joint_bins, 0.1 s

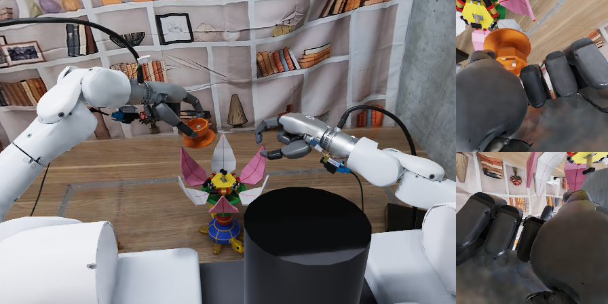R joints -55 -66 -18 -122 -8 8 -1, 510 -79 294, 20 71 -68, -90 -14 -41, 23, tips -31 -155 226, -28 -184 226, -7 -148 128, 12 -151 122, 32 -151 116. L joints 21 55 25 -123 15 17 -51, 547 77 337, -4 -39 -92, 99 -17 3, 51, tips -47 139 233, -48 202 233, -12 147 136, 10 150 133, 29 151 125. Camera -204 71 813, 80 -8 -59, -10 -99 0

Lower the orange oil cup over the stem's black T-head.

128 128 128 128 128 128 128 64 128 128 128 128 128 128 128 128 128 128 128 128 128 128 128 121 124 136 125 132 128 121 14 128 128 128 128 128 128 128 128 128 128 128 128 128 128 128
